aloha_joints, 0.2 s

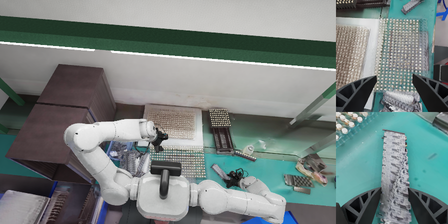R joints 29 6 -90 -83 47 -15 25, 230 -446 30, 39 39 -83, 71 -70 1, 40. L joints -65 -62 59 -130 -105 24 -18, 308 38 353, 13 -35 -93, -99 -15 -8, 66. Camera -166 -7 1457, 54 2 -84, 9 -100 3
[-1.143, -1.088, 1.026, -2.270, -1.826, 0.425, -0.307, 0.73, 0.510, 0.111, -1.571, -1.455, 0.813, -0.262, 0.431, 0.44]

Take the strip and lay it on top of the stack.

[-1.143, -1.088, 1.026, -2.270, -1.826, 0.425, -0.307, 0.73, 0.589, 0.143, -1.626, -1.441, 0.784, -0.249, 0.448, 0.31]
